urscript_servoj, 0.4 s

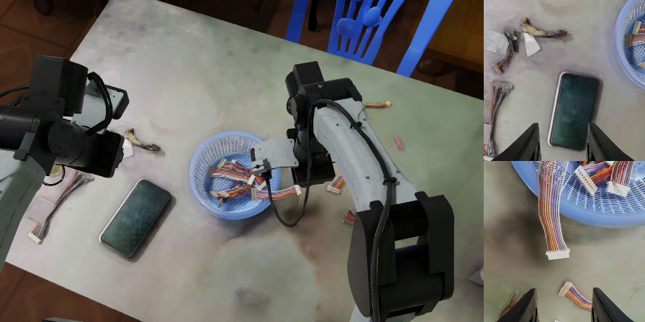R joints 14 106 85 -70 -1 -86, 328 -143 108, -2 1 -100, 98 18 -2, 38. L joints -5 80 78 -67 3 9, 305 191 216, 35 -9 -93, -26 -96 0, 34. Camera 0 -42 872, 42 2 -91, 4 -100 0
servoj([0.2494, 1.8569, 1.4791, -1.2154, -0.0190, -1.5072]) # right
rq_move(156) # right
servoj([-0.0925, 1.3958, 1.3599, -1.1706, 0.0602, 0.1609]) # left
rq_move(167) # left

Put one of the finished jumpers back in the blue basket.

servoj([0.2735, 1.8651, 1.4006, -1.1469, 0.0069, -1.6036]) # right
